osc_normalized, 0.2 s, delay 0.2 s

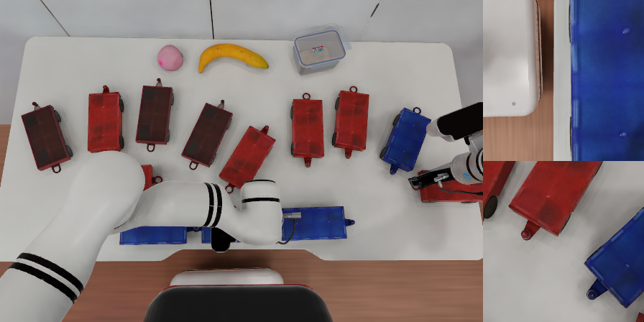R 302 -431 120, 9 3 -100, 37 -93 1, 35. L 211 -108 38, 0 -17 -98, 100 0 0, 21. Camera 149 -8 858, 25 -3 -97, -2 -100 3

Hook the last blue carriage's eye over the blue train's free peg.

[0.035, 0.077, 0.002, -0.061, 0.052, -0.520, -0.09, 0.000, 0.000, 0.000, 0.000, 0.000, 0.000, 1.00]
